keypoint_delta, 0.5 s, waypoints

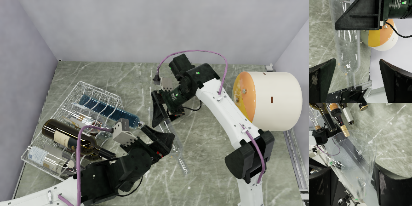R 8 685 316, -67 72 -17, 62 67 41, 61. L 11 637 231, 41 37 83, 58 -81 8, 86. Camera 900, -1 87 50, 100 2 0

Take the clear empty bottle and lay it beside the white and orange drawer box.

R555520502577580542539504514 L485480463497503504487507498
